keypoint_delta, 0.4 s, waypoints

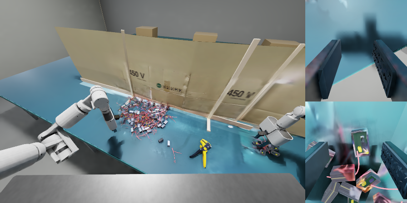R 763 713 350, 3 100 -2, 18 1 98, 56. L -261 612 393, 0 100 1, 54 1 -84, 33. Base. Camera 768, 0 68 73, 100 0 0

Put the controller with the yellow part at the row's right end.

R500509507514502514497497500 L500500500503500496498500503
